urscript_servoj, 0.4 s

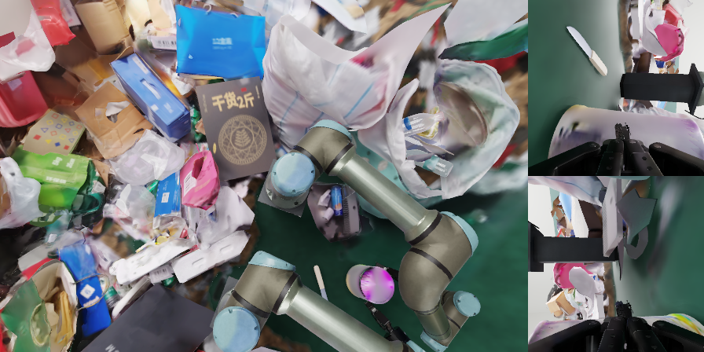R joints 246 -5 49 -56 -106 88, -456 -82 94, 97 -12 -20, -20 4 -98, 1. L joints -101 -12 67 -69 -69 -85, -459 69 94, 82 -53 -22, 19 -11 98, 0. Camera 12 -14 1308, 8 -21 -98, -94 -35 0
servoj([4.3003, -0.0926, 0.8623, -0.9845, -1.8490, 1.5380]) # right
rq_move(253) # right
servoj([-1.7711, -0.2138, 1.1634, -1.1959, -1.1982, -1.4847]) # left
rq_move(255) # left

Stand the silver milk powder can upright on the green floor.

servoj([4.3092, -0.0974, 0.8692, -0.9917, -1.8491, 1.5409]) # right
rq_move(136) # right
servoj([-1.7792, -0.2119, 1.1623, -1.1914, -1.2015, -1.4861]) # left
rq_move(139) # left
